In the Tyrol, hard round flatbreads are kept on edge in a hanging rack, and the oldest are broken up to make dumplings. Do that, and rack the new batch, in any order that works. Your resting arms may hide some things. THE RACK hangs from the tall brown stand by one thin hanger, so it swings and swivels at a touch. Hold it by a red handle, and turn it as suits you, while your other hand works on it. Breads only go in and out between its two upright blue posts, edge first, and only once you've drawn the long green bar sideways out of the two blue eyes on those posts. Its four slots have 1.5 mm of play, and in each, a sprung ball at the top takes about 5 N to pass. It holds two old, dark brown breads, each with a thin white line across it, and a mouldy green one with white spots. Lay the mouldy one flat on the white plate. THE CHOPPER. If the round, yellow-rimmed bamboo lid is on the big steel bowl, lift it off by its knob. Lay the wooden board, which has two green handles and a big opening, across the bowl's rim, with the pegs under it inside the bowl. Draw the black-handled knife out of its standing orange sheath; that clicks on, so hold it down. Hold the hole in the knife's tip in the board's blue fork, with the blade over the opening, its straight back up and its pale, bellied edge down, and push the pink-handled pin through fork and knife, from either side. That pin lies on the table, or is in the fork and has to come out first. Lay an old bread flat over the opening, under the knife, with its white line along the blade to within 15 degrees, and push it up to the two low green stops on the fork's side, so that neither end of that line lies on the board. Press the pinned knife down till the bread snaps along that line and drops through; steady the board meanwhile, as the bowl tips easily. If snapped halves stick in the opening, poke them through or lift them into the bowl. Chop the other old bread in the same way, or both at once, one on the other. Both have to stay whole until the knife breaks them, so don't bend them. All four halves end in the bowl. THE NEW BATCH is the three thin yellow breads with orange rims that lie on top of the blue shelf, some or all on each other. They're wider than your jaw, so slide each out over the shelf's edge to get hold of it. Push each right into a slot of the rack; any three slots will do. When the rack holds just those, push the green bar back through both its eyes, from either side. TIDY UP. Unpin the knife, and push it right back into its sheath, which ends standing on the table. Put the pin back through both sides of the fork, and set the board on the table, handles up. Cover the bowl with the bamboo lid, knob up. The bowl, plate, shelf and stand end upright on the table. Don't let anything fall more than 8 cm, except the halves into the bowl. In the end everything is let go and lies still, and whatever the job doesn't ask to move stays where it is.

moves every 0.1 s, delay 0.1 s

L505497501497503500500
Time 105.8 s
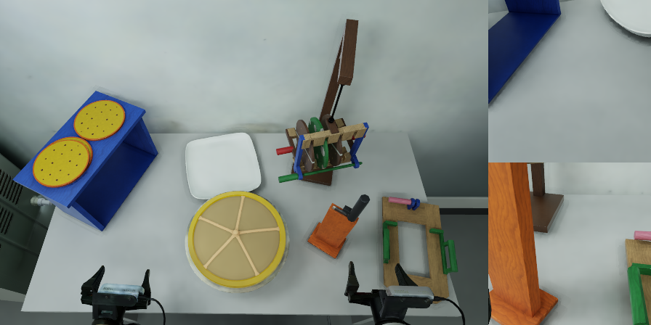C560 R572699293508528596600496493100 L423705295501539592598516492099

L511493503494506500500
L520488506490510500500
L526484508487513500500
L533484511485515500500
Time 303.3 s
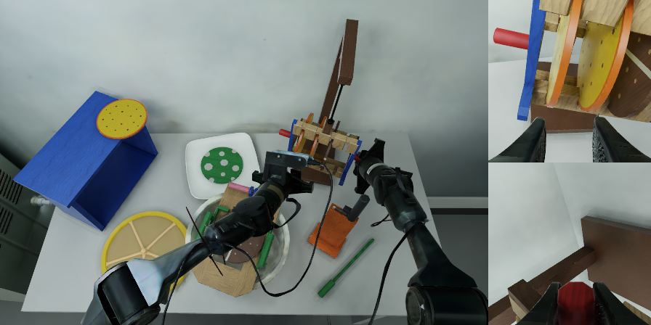C560 R577691362506568573470571436017 L529677347542549577591482462026

L525498496513500506500
L519497497510500504500
L515496500508499502500
L512495502507499501500
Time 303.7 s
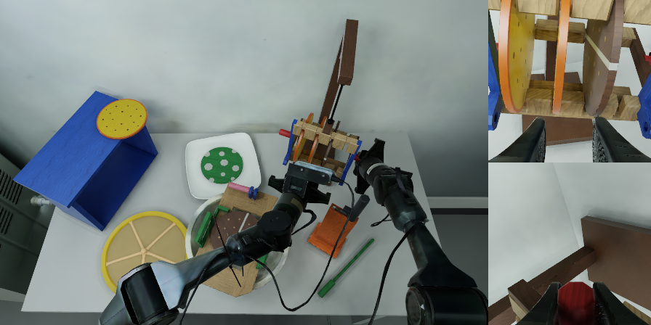C560 R577691362506568573470571436017 L537679345541543581590493458026

L511495503507499501500
L509495503506498501500
L508495503505498500500
L507495502505499500500
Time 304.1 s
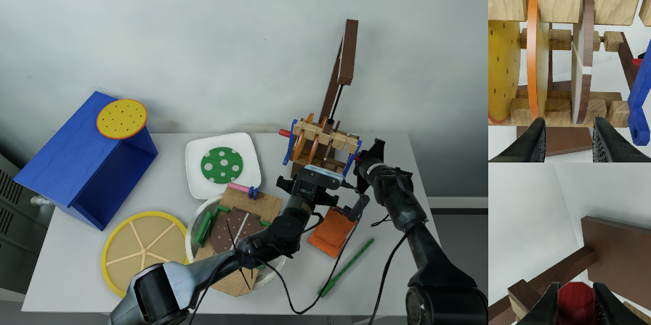C560 R577691362506568573470571436017 L542680346540539583590498457026

L506495502505499500500
L506495502505499500500
L504494502504499499500
L501494502502499499500
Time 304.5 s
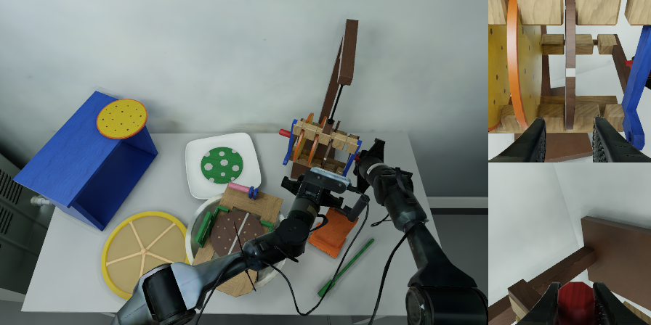C560 R577691362506568573470571436017 L544680346540536584590502457026

L499493502
L499493502
L498494502
L498495502
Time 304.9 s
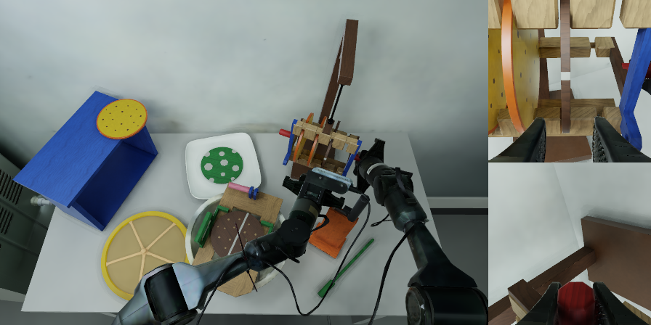C560 R577691362506568573470571437017 L544680346540535585590502457026

L498496501
L498496501
L499497501
L500498501
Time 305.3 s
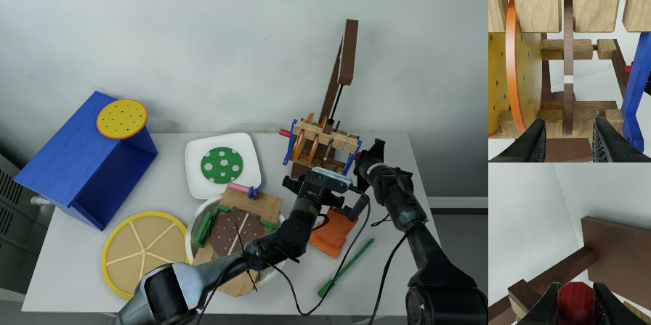C560 R577691362506568573470571437017 L544679346540535585590502457026

L500498500
hold
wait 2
L501500503
L502500506
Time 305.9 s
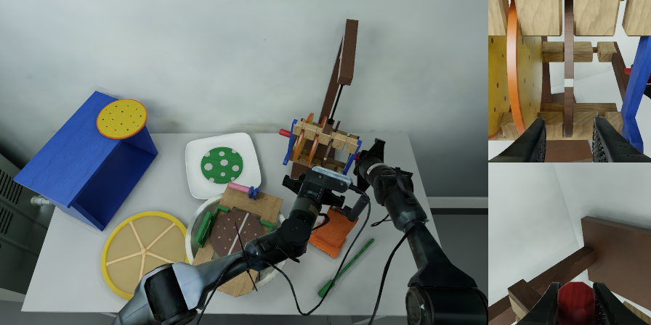C560 R577691362506568573470571437017 L544679346540534585591501458026

L502500507500500499500
L503502508
L503504510500501500500
L503504510
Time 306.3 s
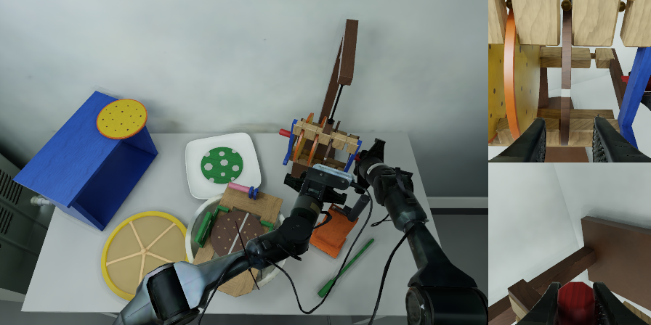C560 R577691362506568573470571437017 L545678348540534585591499458026

L503504510
L504502509
L505502508
L505502508
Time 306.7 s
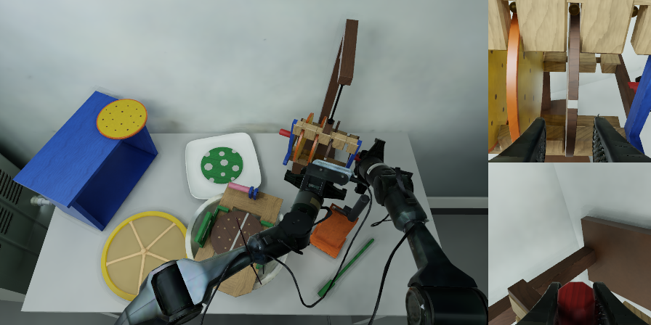C560 R577691362506568573470571437017 L546678350539534586591499459026

L505503509
L505503509
L505502509
L505502509
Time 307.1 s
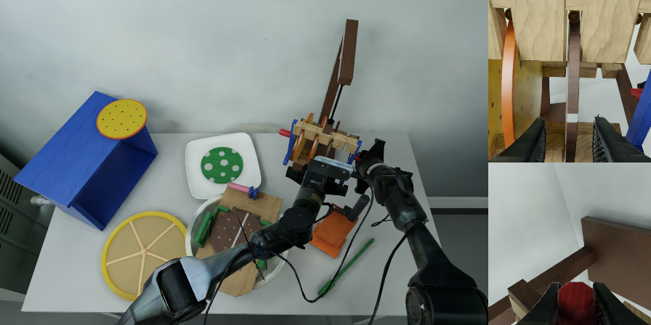C560 R577691362506568573470571437017 L547678353539534586591499459026

L505502508500503501500
L505502509
L506502509
L505502509
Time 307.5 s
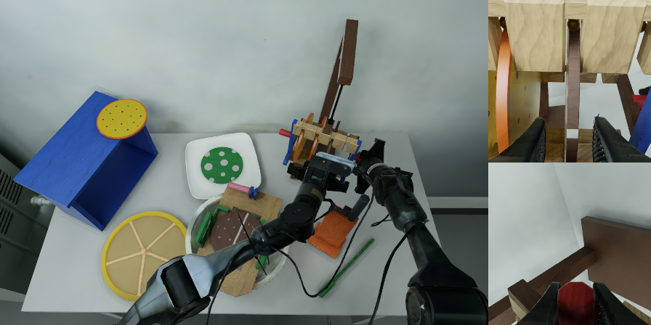C560 R577691362506568573470571437017 L548678355540534585591499458026

L504503506
L503502504
L502502502501501500474
L502501502501501500474
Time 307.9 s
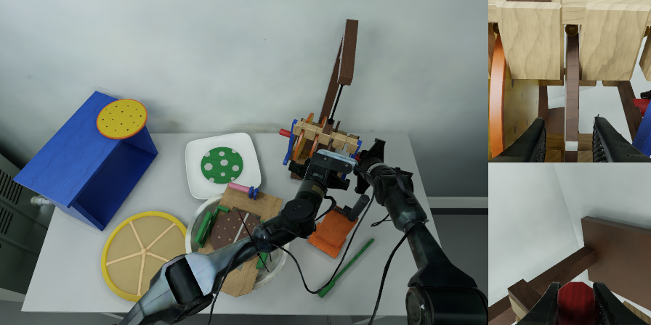C560 R577691362506568573470571437017 L549678356540535585591499458011

L502502502500501500489
L502502502501502501495
L501502502501501501495
L501502501500501501495
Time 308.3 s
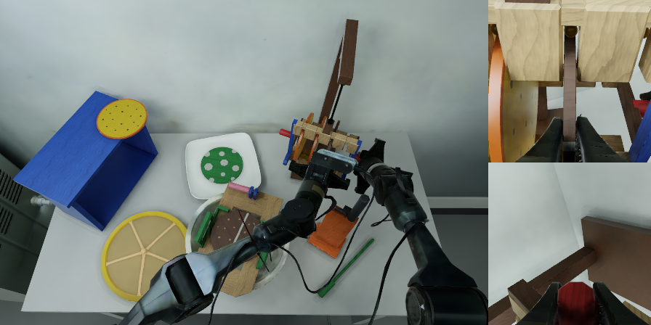C560 R577691362506568573470571437017 L549678356540534585590499457006

hold
hold
hold
hold
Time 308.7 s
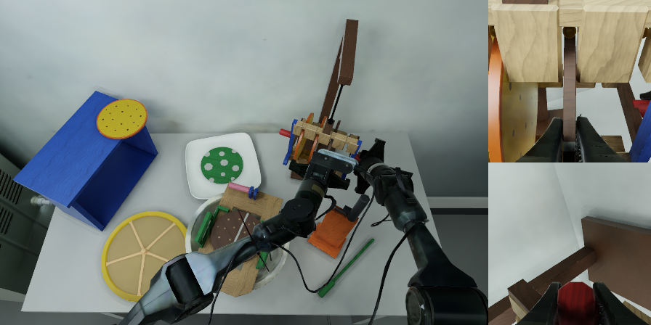C560 R577691362506568573470571437017 L549678356541534585590500457006

L500501497500499499506
L500501494500498499500
L501501493
L499500491500497501500
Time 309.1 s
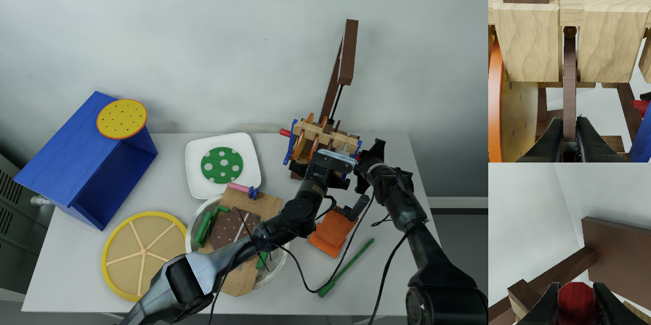C560 R577691362506568573470571437017 L549678356540534585590499457006

L498500489500497501500
L498500488500497501500
L498500487
L497500485
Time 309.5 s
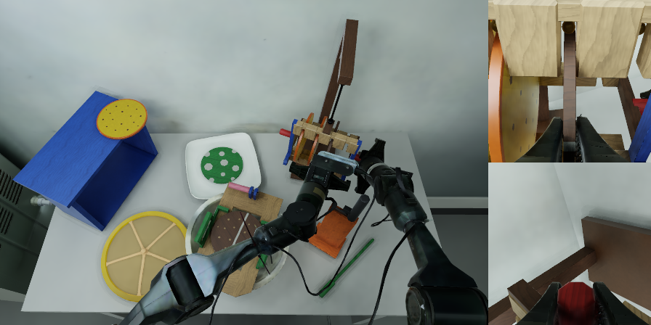C560 R577691362506568573470571437017 L549678355539533586591500459006

L497500484
L497499483
L497499483
L497499484
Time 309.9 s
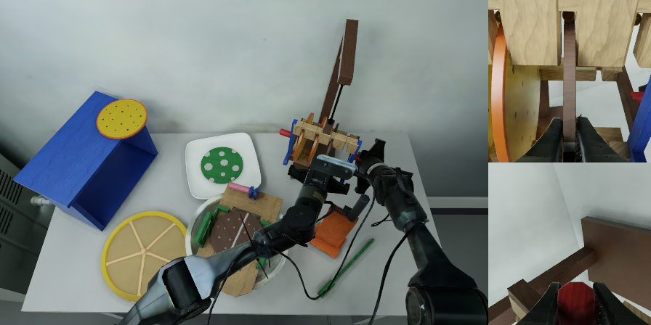C560 R577691362506568573470571437017 L548679353539533586591500459006

L497498484
L497497483
L497497484
L497497484
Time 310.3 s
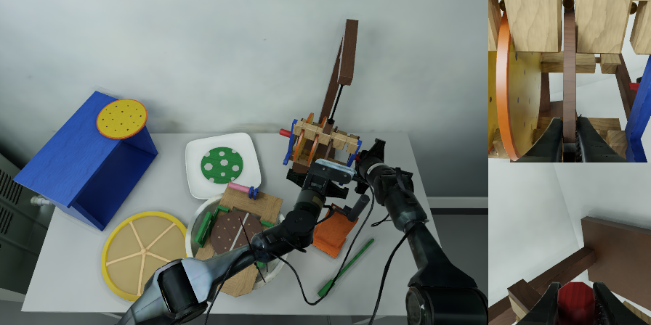C560 R577691362506568573470571437017 L547679350538534586591500459006

L497496484
L497496484
L498496487
L499495489
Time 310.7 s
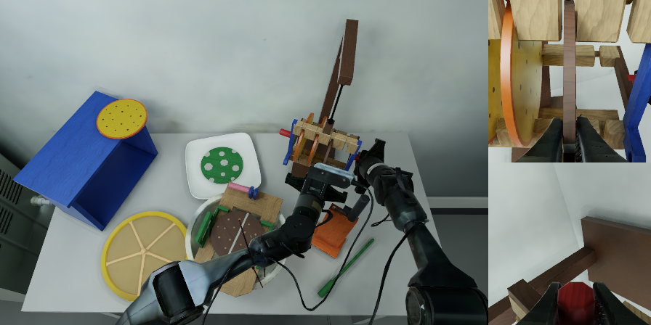C560 R577691362506568573470571437017 L546680348538534586591500459006

L499495491
L500495491
L500494492
L500494492
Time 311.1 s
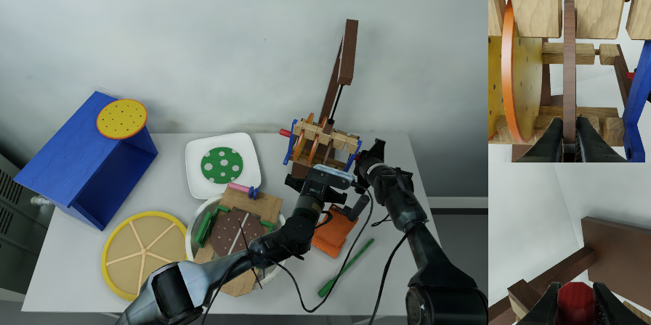C560 R577691362506568573470571437017 L545680348538534586592500460006

L500495493
L501495495
L501494498
L500494500
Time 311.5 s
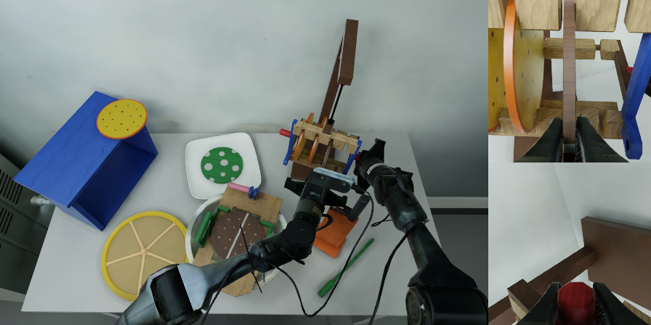C560 R577691362506568573470571437017 L545680346537535586592500461006

L501495500
L501496500
L501497501
L501497501
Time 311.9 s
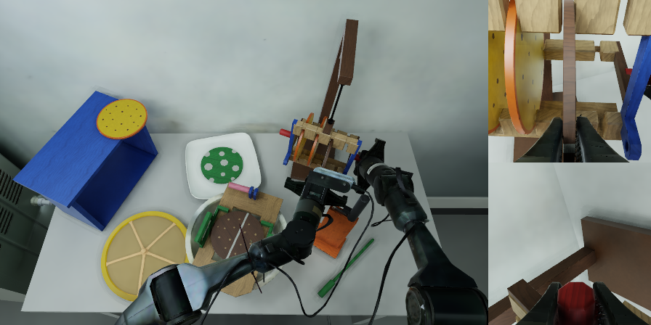C560 R577691362506568573470571437017 L545679346537535586592500461006

L501497501
L501498501
L500498500
L501498500
L501498501
L500498500
L500498500
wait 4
L495499493500503500490
L490500486500504500494
L485501475499504500495
L482503467
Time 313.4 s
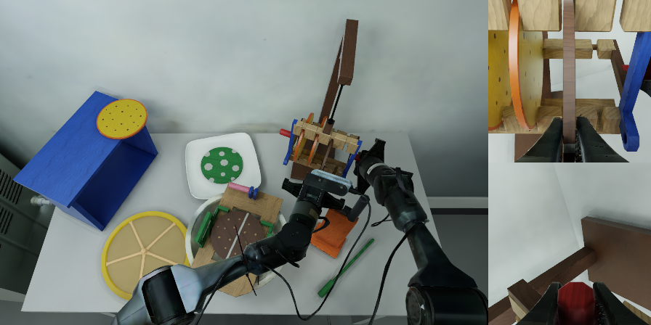C560 R577691362506568573470571437017 L542678342541534585590501457006

L479505462497500499495
L477508461496499499495
L482510469496499500495
L475507476492498498495
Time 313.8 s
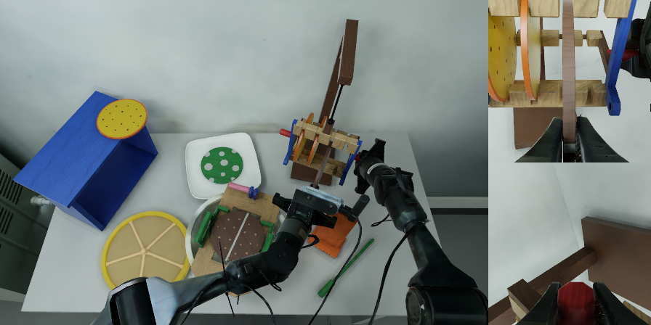C560 R577691362506568573470571437017 L537675329546534582588498452006

L463504484488496497495
L457503486485496496495
L454503491483495495495
L452505497483494495495
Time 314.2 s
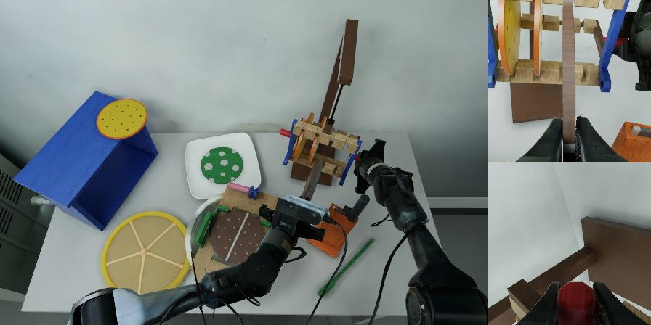C560 R577691362506568573470571437017 L525671323548541578588485454006

L451506501483493495495
L451507503484493494495
L452507503484494493495
L452508504485493493495
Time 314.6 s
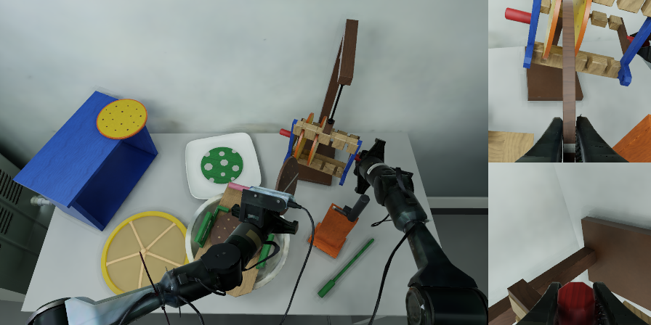C560 R577691362506568573470571437017 L512667324548547574588472461006

L466510503488495495495
L466511503489494495495
L462511504490494493495
L456509505489493491495
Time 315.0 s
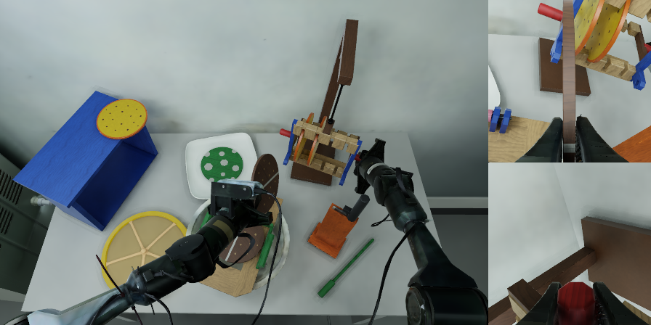C560 R577691362506568573470571437017 L500666325548550572587462469006

L467510504491494493495
L468510503493493492495
L465510504494492490495
L459510506494491488495
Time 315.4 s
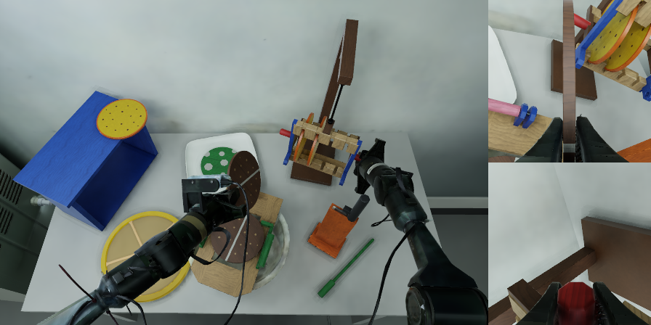C560 R577691362506568573470571437017 L488664327548548573585452476006

L457509507496490487495
L457510507498489486495
L465510506499490488495
L464510506501489487495
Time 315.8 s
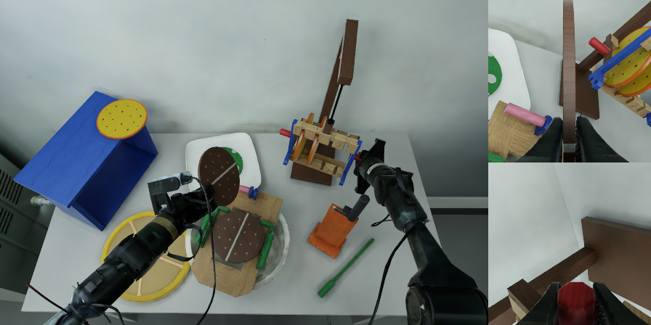C560 R577691362506568573470571437017 L475664329547542578579441485006

L461510507502487485495
L468510506501489488495
L466509507502489487495
L462510507503488485495
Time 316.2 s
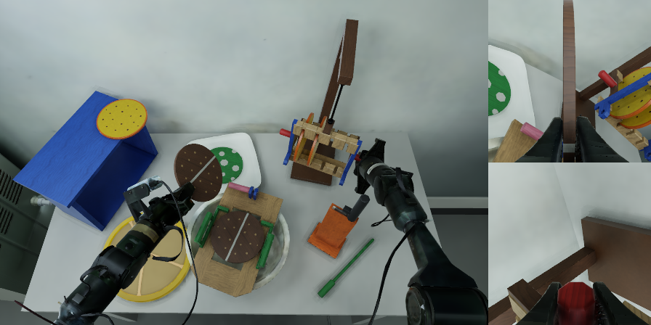C560 R577691362506568573470571437017 L465664331542532585573432490006

L468510506502490487495
L467509505502490486495
L463509505504488485495
L469509504502490488495
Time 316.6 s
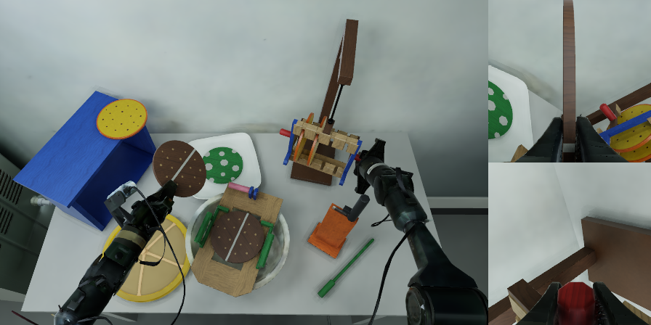C560 R577691362506568573470571437017 L454664333535520592563423493006

L466509504503488487495
L461508504503485485495
L454509503504482483495
L451509503504480483495
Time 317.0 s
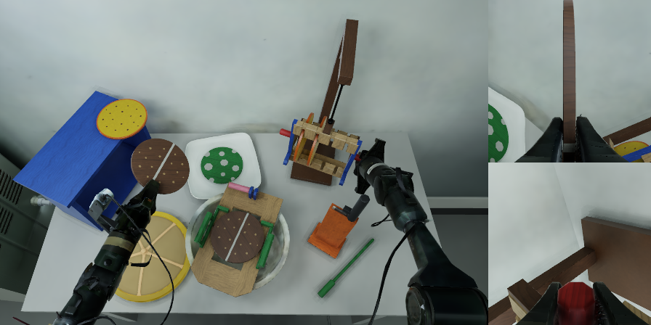C560 R577691362506568573470571437017 L443665334525511596553415496006

L451509502504479483495
L451509502504479484495
L450510501503478484495
L450513501502477484495
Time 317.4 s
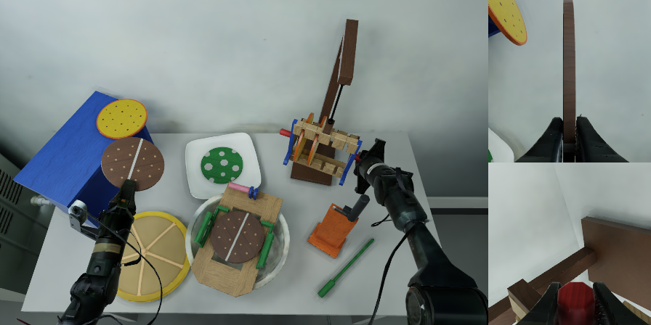C560 R577691362506568573470571437017 L430663334506500600538407497006

L450516501501477484495
L450518500500477485495
L451520499500477485495
L452521498500477485495
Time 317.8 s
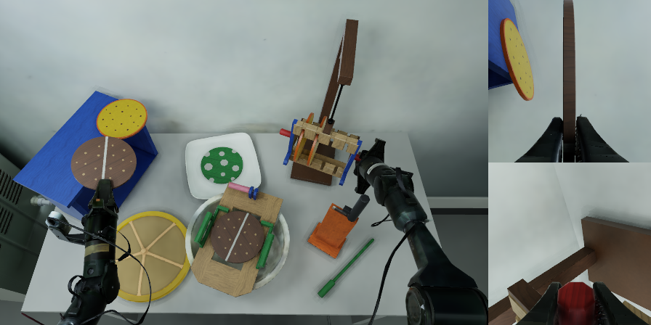C560 R577691362506568573470571437017 L417663335484495599522403499006

L465520498498483489495
L468521498498484490495
L471522498497485491495
L471522498498485491495
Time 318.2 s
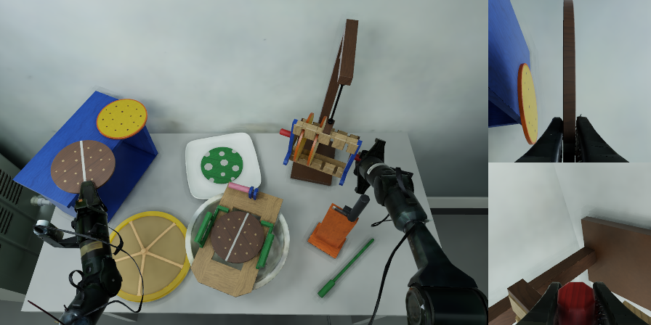C560 R577691362506568573470571437017 L406665334465495594510401499006

L477519499497489494495
L481519499497491495495
L484519500497492494495
L483519499498491494495
